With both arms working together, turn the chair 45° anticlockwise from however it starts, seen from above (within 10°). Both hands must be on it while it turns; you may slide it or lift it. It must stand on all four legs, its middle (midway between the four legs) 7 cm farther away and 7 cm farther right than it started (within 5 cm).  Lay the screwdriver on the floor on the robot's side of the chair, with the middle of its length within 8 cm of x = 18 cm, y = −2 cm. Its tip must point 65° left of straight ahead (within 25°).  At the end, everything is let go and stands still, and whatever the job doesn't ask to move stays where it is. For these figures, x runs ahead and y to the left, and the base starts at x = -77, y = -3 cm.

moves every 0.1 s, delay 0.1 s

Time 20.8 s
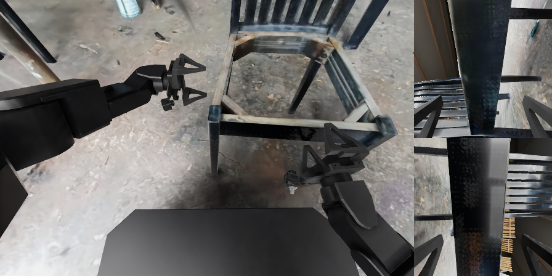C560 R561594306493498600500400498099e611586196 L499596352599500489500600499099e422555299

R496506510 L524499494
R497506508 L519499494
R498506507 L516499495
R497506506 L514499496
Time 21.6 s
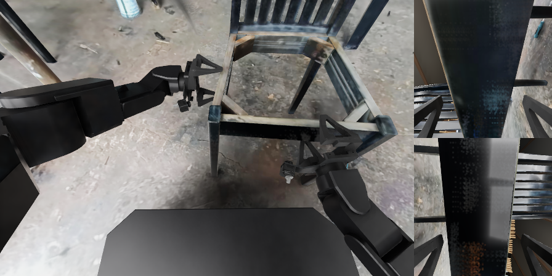C560 R560594310493499600500400499099e610588200 L509596351599499489501600500099e427555300

R497505505 L511499496
R498505503 L508499496
R498505502 L506499497
R498505501 L504499497
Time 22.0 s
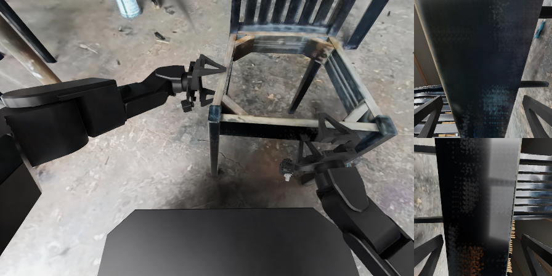C560 R560594311493499600499400498099e610589201 L510596351599499489501600500099e428555301

R498506501 L504499497
R498505501 L504499497
R498506501 L504499498
R498505501 L504499498
R498505501 L503499498
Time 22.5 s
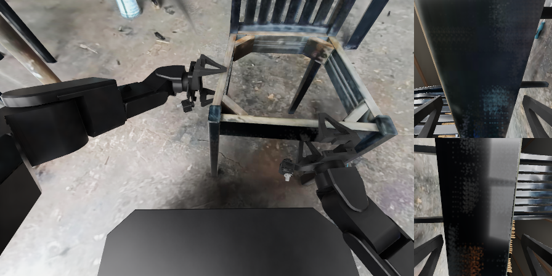C560 R560594311493499600499400498099e610589201 L511595351599499488501600500099e428555301

R498505501 L503500498
R498505501 L503500498
R498505501 L503500498
R498505501 L503501498
R499503501 L503501498
